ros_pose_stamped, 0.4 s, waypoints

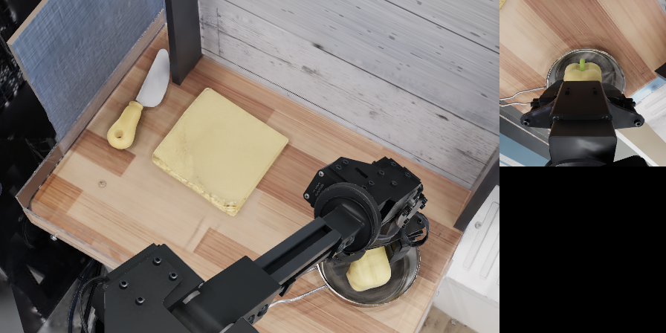R 341 -70 34, -1 1 -100, 72 -69 -1, 40. Camera 72 -106 778, 36 21 -91, 52 -86 0
pose: {position: {x: 0.3411, y: -0.0701, z: 0.0338}, orientation: {x: -0.920, y: -0.392, z: 0.001, w: 0.005}}
gripper: {position: 0.0401}

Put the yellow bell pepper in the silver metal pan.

pose: {position: {x: 0.3406, y: -0.0723, z: 0.0345}, orientation: {x: -0.921, y: -0.390, z: 0.004, w: 0.005}}
gripper: {position: 0.0510}
